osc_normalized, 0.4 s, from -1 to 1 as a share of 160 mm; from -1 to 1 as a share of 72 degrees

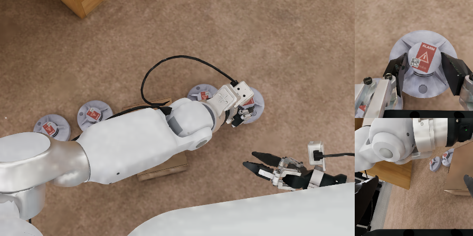R 277 -136 280, 54 82 -18, 33 -40 -85, 98. L 453 -195 102, 31 -57 -76, -90 -44 -4, 45. Camera 102 37 1192, 30 -5 -95, -16 -99 0

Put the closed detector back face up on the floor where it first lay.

[0.000, -0.003, 0.001, -0.263, -0.410, 0.087, -1.00, 0.008, -0.051, -0.285, 0.007, 0.032, 0.067, 1.00]
